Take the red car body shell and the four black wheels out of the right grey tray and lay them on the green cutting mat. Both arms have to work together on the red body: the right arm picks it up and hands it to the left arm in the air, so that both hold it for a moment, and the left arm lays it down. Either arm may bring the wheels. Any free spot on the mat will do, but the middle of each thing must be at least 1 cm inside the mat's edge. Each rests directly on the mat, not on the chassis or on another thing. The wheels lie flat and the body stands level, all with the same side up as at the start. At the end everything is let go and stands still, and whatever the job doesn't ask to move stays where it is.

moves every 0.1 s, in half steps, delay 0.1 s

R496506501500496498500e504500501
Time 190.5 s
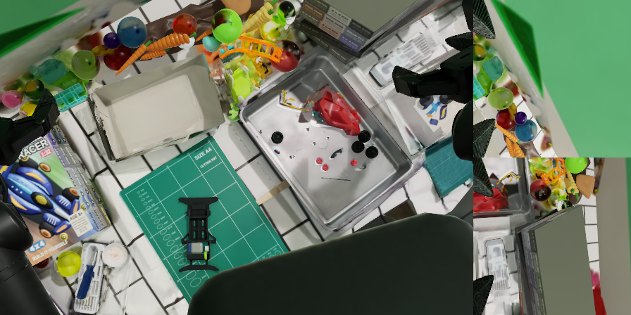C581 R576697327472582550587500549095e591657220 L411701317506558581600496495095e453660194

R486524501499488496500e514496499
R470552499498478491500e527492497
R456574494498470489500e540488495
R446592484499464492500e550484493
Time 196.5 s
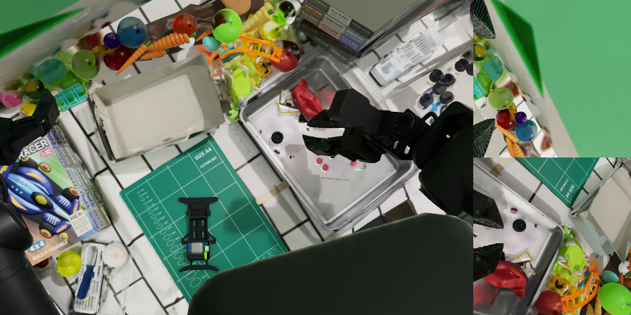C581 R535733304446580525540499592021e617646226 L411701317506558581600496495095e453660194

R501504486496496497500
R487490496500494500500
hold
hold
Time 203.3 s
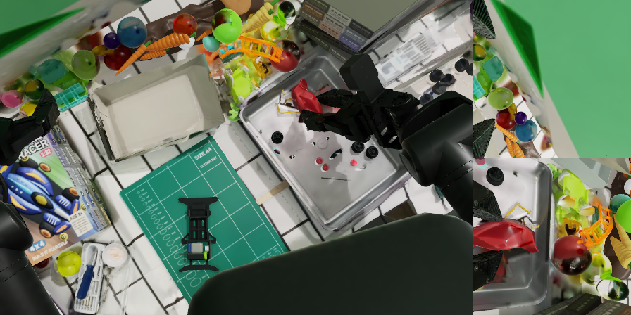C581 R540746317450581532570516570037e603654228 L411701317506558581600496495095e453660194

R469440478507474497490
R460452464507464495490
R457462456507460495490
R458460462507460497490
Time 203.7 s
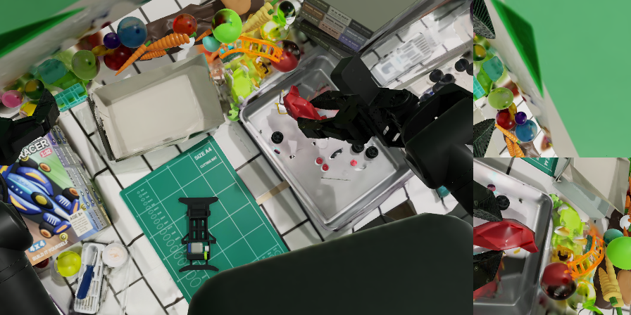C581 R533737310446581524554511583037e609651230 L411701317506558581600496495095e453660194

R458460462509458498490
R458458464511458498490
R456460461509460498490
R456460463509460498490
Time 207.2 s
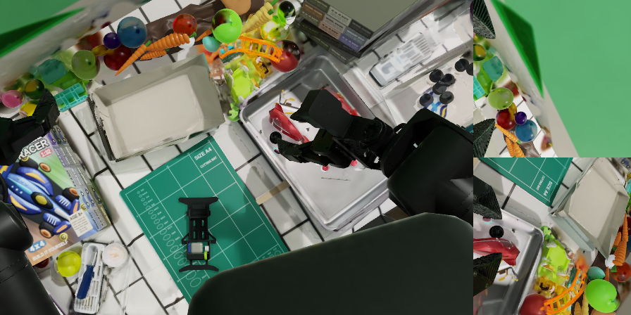C581 R525731303450581530551500586046e608651223 L411701317506558581600496495095e453660194

R507510505500512500508
R507510505500512500506
R509508506500510500500
R509508504500510500500
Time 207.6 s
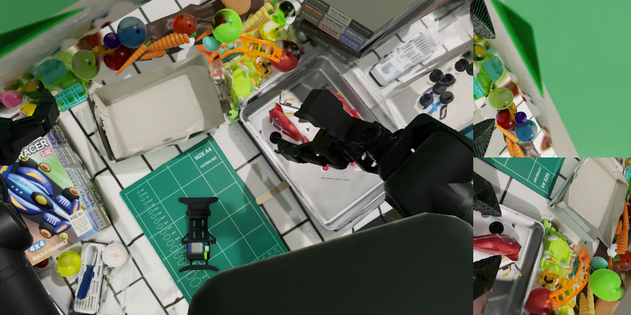C581 R526732304452581534557499582053e606652221 L411701317506558581600496495095e453660194

R509508506500512500500
R507508505500512500500
R506508503498508500500
R508508503498508500505
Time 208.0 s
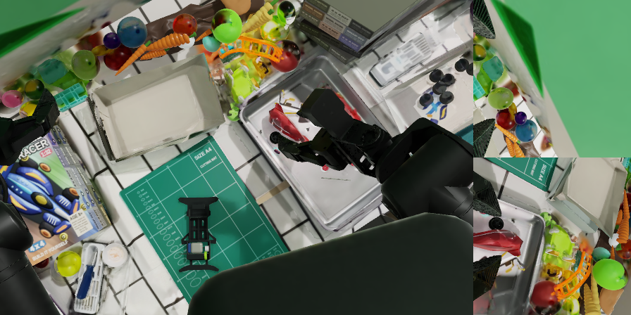C581 R527733305454581537562500578053e604653218 L411701317506558581600496495095e453660194

R509508506500510500505
R509508506500512500500
R508508503500512500500
R507508505500510500500
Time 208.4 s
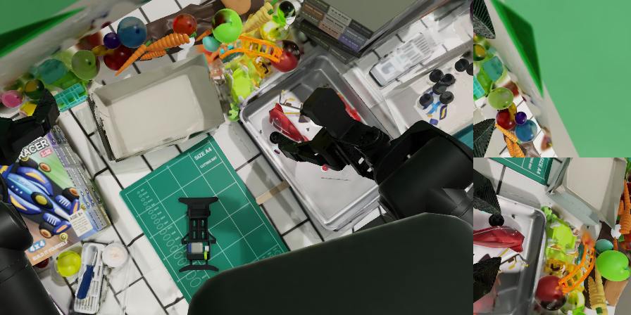C581 R528734306457580541568499574057e602654217 L411701317506558581600496495095e453660194

R506508501500506500500
R504504501
R504502501
R504502501
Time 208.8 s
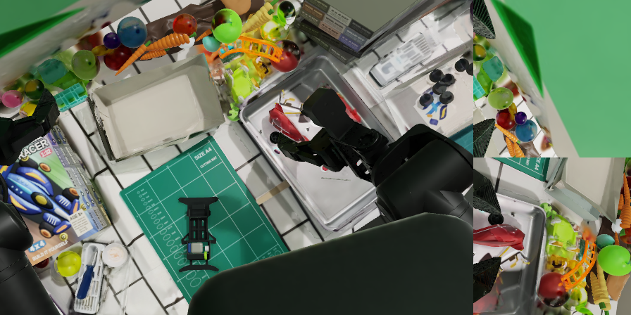C581 R528735306458580542569499572057e600654215 L411701317506558581600496495095e453660194

R504502501
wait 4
R502502498503498494496
R503506496506494489500
R499508492506492487500
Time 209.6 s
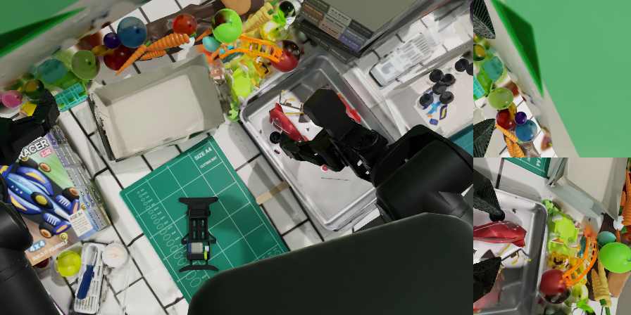C581 R529736306460581543569495573056e601654215 L411701317506558581600496495095e453660194

R499506496508492487500
R499504496505494493500
R499506496505492493494
R503508496508492489494
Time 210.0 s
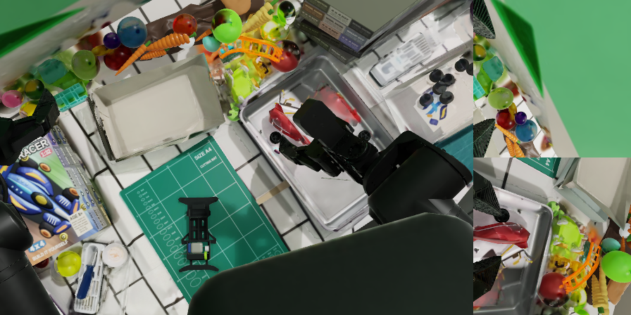C581 R530737305464582545565487575053e601654216 L411701317506558581600496495095e453660194

R501508494510490490495
R499506494510490490500
R501506494506494491500
R499506494505494493500
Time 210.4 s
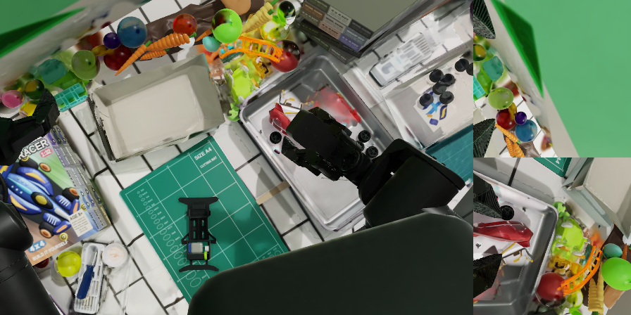C581 R530738304467581548559478577049e603653217 L411701317506558581600496495095e453660194

R503508496510492492500
R501510494512490490500
R499508492508494491500
R499508494503496496494
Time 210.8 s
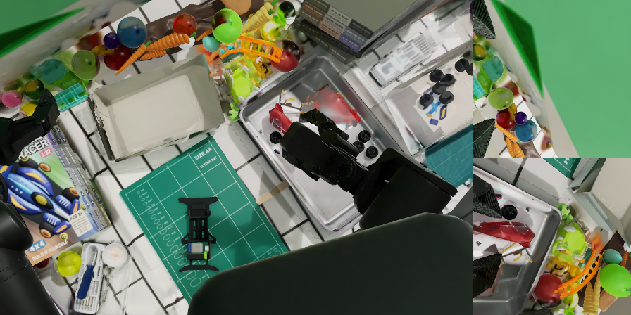C581 R530739304470579553554469578049e603653217 L411701317506558581600496495095e453660194

R500508498500498500494
R502510500500500500495
R502510502
R501508504
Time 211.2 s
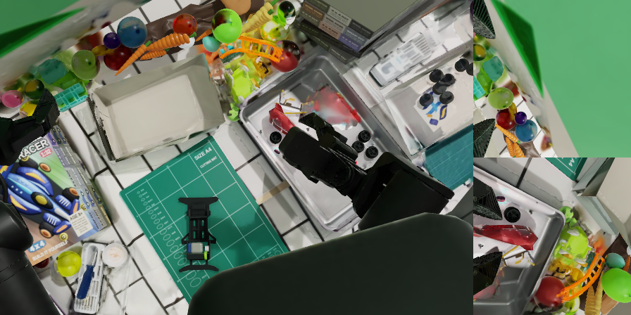C581 R530741304470579553554469578043e603653217 L411701317506558581600496495095e453660194

R501508504
R501508504
R501508504
R499506504
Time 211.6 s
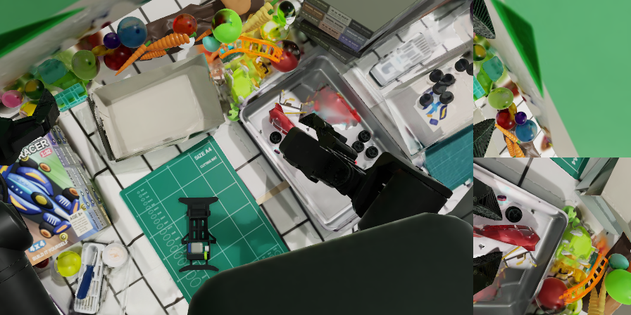C581 R531743304470579553554469578043e603653217 L411701317506558581600496495095e453660194

R501508504
R499508504
R501508504
R499506504
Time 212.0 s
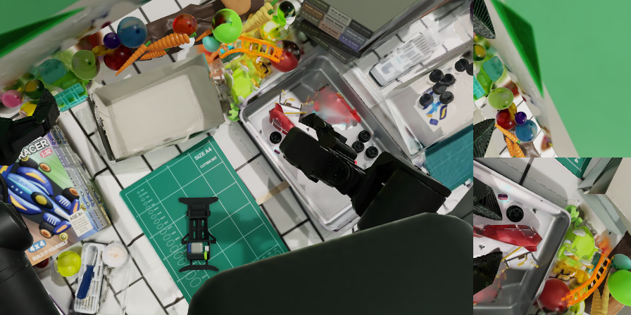C581 R531745305470579553554469578043e603653218 L411701317506558581600496495095e453660194

R499504504
hold
hold
hold
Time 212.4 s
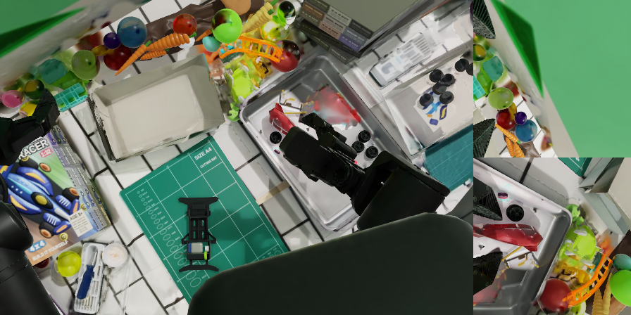C581 R531745305470579553554469578043e602653218 L411701317506558581600496495095e453660194

hold
R500500500500500500466
R500500500500500500466
R500500500500500500474
R500500500500500500490
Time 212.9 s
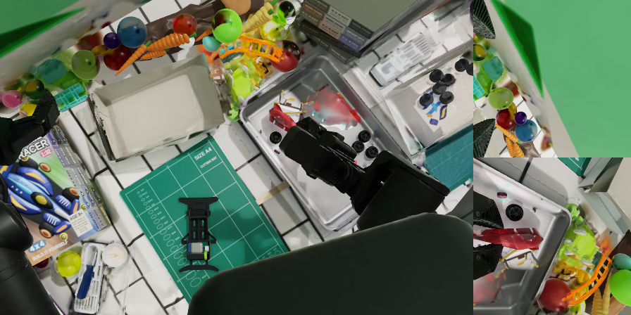C581 R531745305470579553554469578018e602653218 L411701317506558581600496495095e453660194

R500500500500500500491
R500500500500500500491
R500500500500500500491
R500484500
R500470500
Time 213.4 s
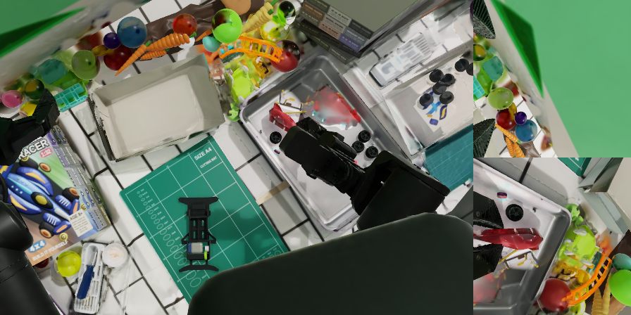C581 R531744305470579553554469578018e602653218 L411701317506558581600496495095e453660194

R500478500
R502494498
R505500497
R504500499
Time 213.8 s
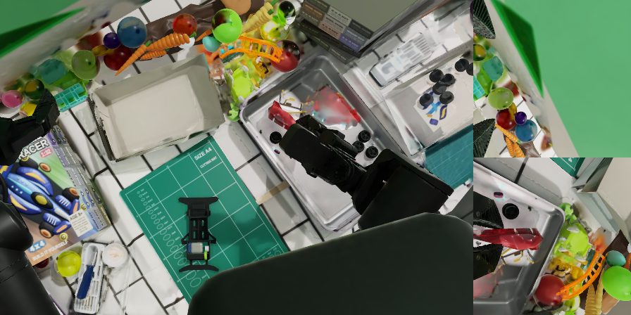C581 R530742305469579553554469578018e603653218 L411701317506558581600496495095e453660194

hold
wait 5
R497482495502496498490
R493466493505492497490
R481466482509482496490
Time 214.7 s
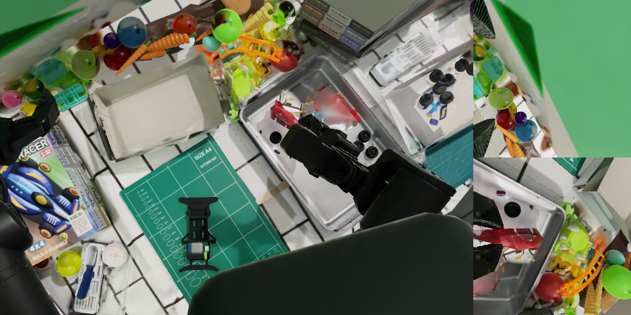C581 R531738305470579554552467579018e605652218 L411701317506558581600496495095e453660194

R476474473512474492490
R477484469514474492490
R478486476513476494490
R485492481511482496490
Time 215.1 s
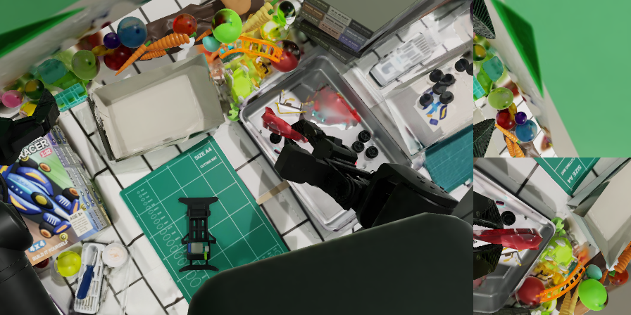C581 R527734300465576555536457583018e610650219 L411701317506558581600496495095e453660194

R483490483511482496490
R481488480513480496490
R483490483511482498490
R485492483510482500490
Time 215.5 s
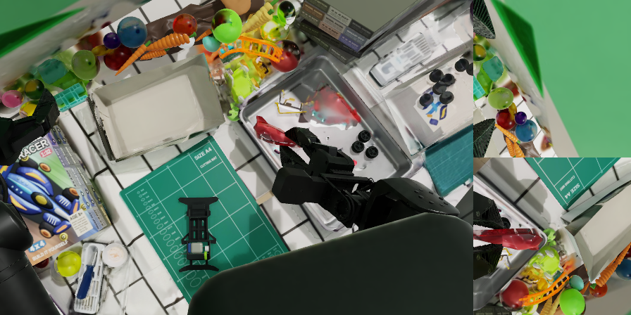C581 R524732297460572556525450583018e614648220 L411701317506558581600496495095e453660194

R483488483514480499490
R489494482511484498490
R486494479510482500490
R483490483514480501490
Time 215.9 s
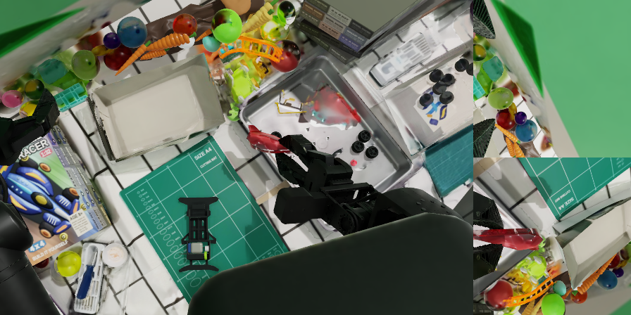C581 R521729294453567557515442580018e617646222 L411701317506558581600496495095e453660194

R489494484510482500490
R489494484508484499490
R488492486512484500490
R485492483512484502490
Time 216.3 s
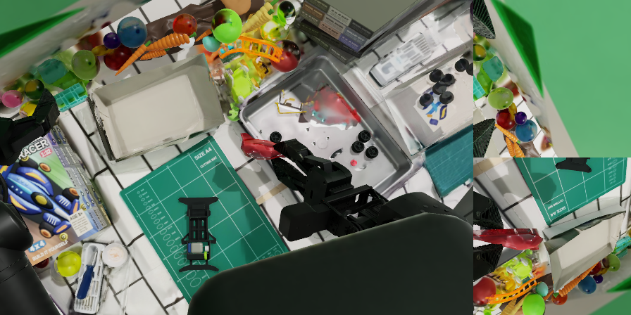C581 R518727291446563556505436577018e620644224 L411701317506558581600496495095e453660194

R492498488506488501490
R494496491506490501490
R492494490508488501490
R490496488508488501490
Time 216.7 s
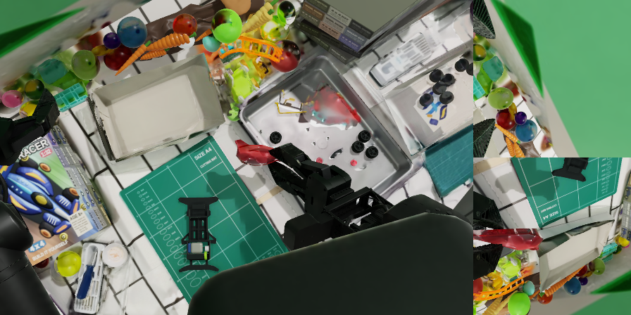C581 R516726288440559554499432573018e622642225 L411701317506558581600496495095e453660194

R492496490506490501490
R492496490506490503490
R493496493506492503490
R497498493504492501490
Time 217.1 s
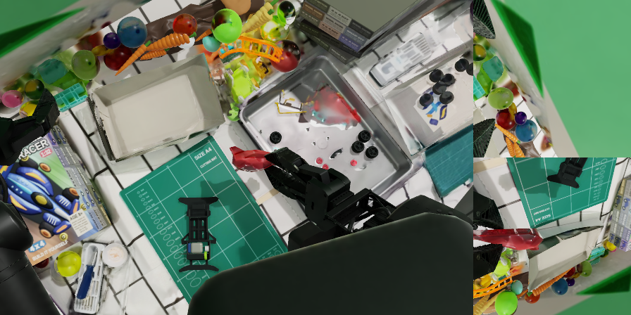C581 R515725287436556553496429570018e623641226 L411701317506558581600496495095e453660194

R493496493504492501490
R493498493506492501490
R494498491506492503490
R494498491504492503490
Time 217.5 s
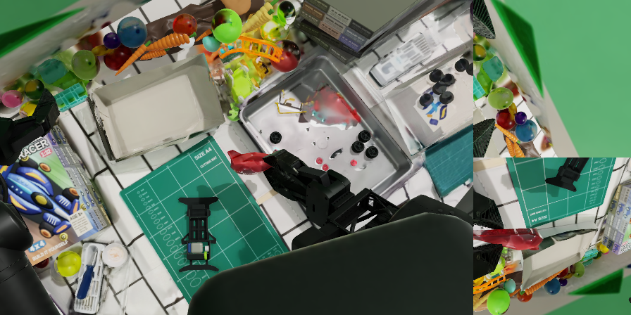C581 R513725285433554551493427568018e624641227 L411701317506558581600496495095e453660194

R495496493504492501490
R495498495504494501490
R495498495504494503490
R493496495504494503490
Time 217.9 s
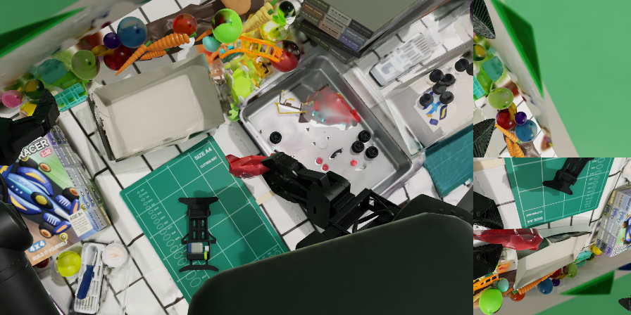C581 R512724284430552549491425565018e624640228 L411701317506558581600496495095e453660194

R495496493504494503490
R493498493504494503490
R497500495
hold
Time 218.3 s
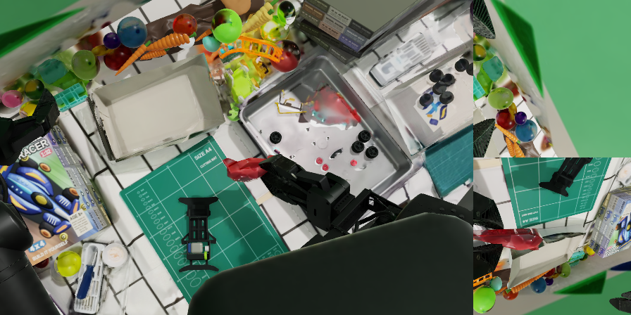C581 R512724283428550548489424563018e624640229 L411701317506558581600496495095e453660194

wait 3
L513500506500504498500e497500504
L547500523501512494500e494500511
L596500544500526490500e485500524
L644500555499538486500e479498535
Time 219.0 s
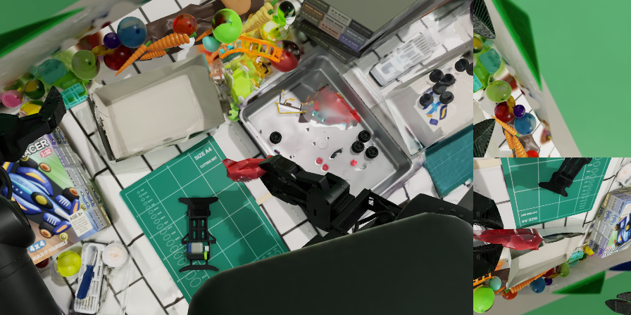C581 R511723283428550548489423563018e624640229 L420701321515558580599492486095e452660197

L679502553497548481500e474496544
L705506538491558480500e470494551
L713510513487562481500e467492559
L712514484485564483500e465488559
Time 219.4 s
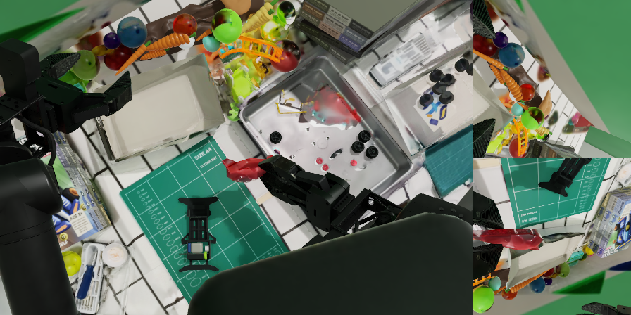C581 R511723283427550548489423563018e624640229 L460702328552556564585477452095e446659205

L698528449478566486500e463484558
L669540419471564491500e461480558
L633548398469560494500e463478556
L595552383466556498500e464476550
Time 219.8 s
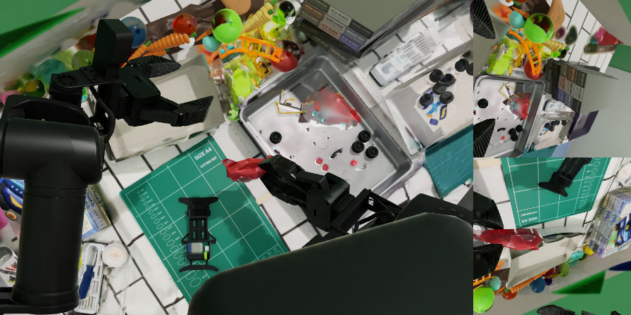C581 R511723283427550548489423563018e624640229 L496708313578558524553459426095e439656216

L559554379465548504500e465476544
L529550385466540506500e469476537
L505544395468532506500e472478531
L490538413472524507500e477480524
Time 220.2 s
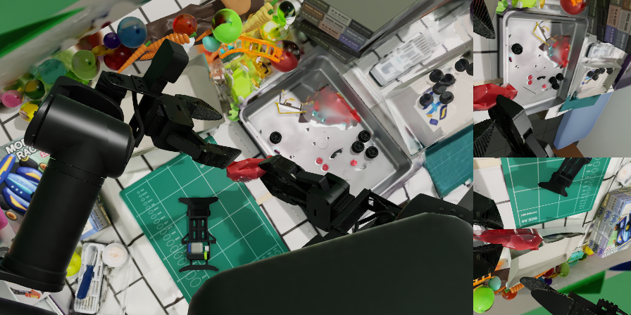C581 R511723283427550548489423563018e624640229 L505718289579560486532441426095e433652223

L485528436480518507500e483486517
L488516463487510504500e490490510
L492506486496504501500e495496505
L496502497
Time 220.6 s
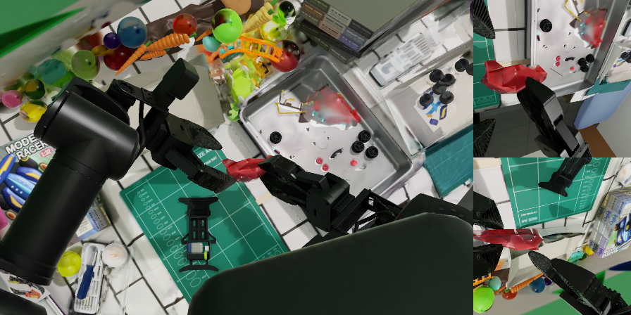C581 R511723283427550548489423563018e624640229 L502722280575560474528435429095e431650225

hold
hold
hold
L504504499498500500461
L511508498496500501461
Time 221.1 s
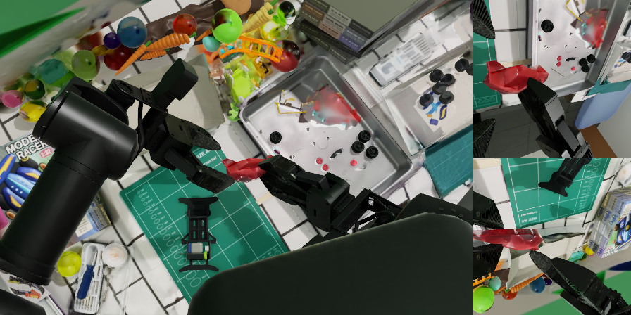C581 R511723283427550548489423563018e624640229 L502722280575560473527435430092e431650226

L513508498496498501465
L513508498496498501479
L511508498496498501495
L510508500
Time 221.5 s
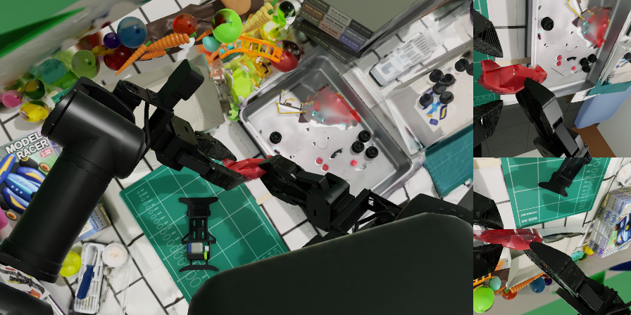C581 R511723283427550548489423563018e624640229 L505724279575560472528433432057e433650227

L504504501500500500464
L500502502500500500464
L500502502500500500471
L500500500500500500487
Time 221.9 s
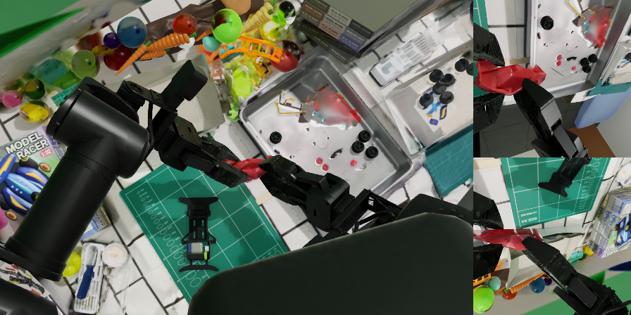C581 R511723282427550548489423563018e624640229 L506724280575560472528433432034e433650227

L500500500500498500487
L500500500500498500487
hold
hold
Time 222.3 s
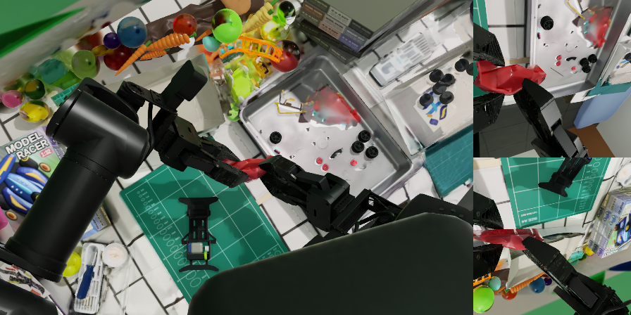C581 R511723283427550548489423563018e624640229 L506724280575560473529433432034e433650227

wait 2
R500500500500500500519
R500500500500500500519
R500500500500500500516
R500500500500500500507
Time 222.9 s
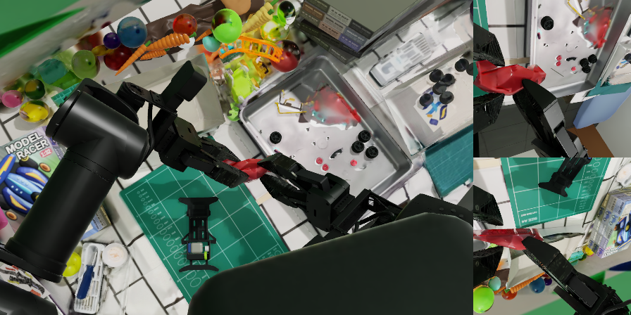C581 R511723283427550548489423563034e624640229 L506724280575560473529433432034e433650227

hold
hold
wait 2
R518488489
R534474480
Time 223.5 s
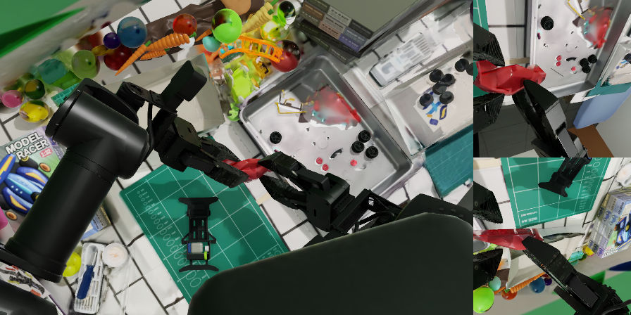C581 R512722282427549548490423563035e626638229 L506724280575560473529433432034e433650227

R544472473
R542474473
R526488482
R512500492
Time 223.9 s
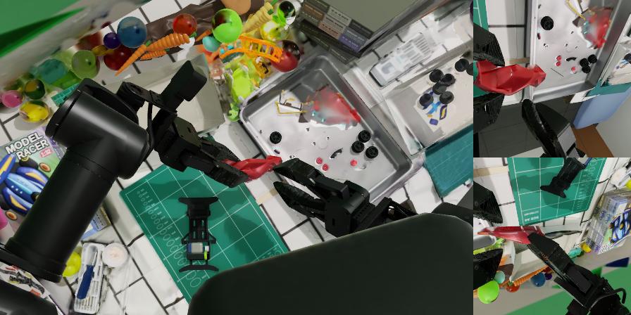C581 R519717278427549548489423563035e631633228 L506724280575560473529433432034e433650227

hold
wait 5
L500504498502502500490e502502498
L503516494508502499490e505508485
L508530489518504499490e509516463
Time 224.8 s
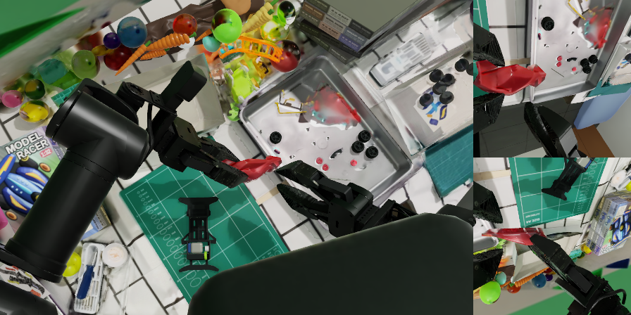C581 R519717278427550548489423563035e632632228 L506725280575561474528435430034e434651224

L510544477525506498490e513524441
L512550466531506500490e516526424
L512554455535506500490e519526408
L510550443536510501490e521520396
